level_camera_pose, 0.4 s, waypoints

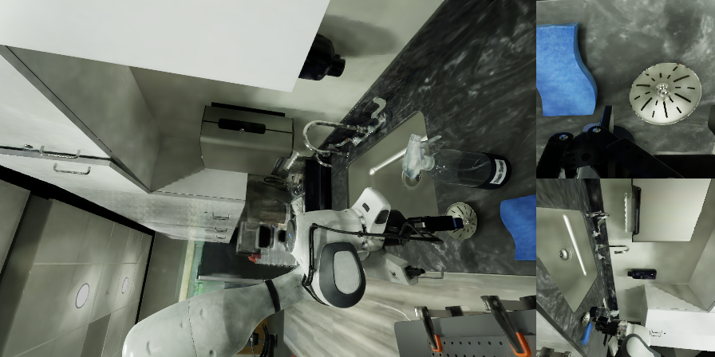R -427 470 270, 6 99 12, -92 0 40, 88. Camera 555, -77 14 62, 18 98 0
R393618317506599512408500540088

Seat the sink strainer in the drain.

R390618320507599513410500544087
